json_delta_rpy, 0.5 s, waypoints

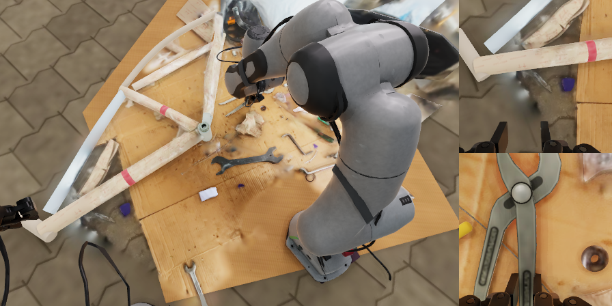R 545 -372 15, -1 1 -100, -98 -20 0, 16. L 327 327 362, 17 0 -98, 0 -100 0, 33. Camera 57 -29 951, 32 -17 -93, -46 -89 0

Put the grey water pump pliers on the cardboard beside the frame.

{"right": {"position": {"x": -1.9, "y": 1.0, "z": 11.1}, "rotation": {"roll": 0.0, "pitch": 0.1, "yaw": 0.0}, "grip": 0.34}, "left": {"position": {"x": -0.1, "y": 0.1, "z": 0.1}}}
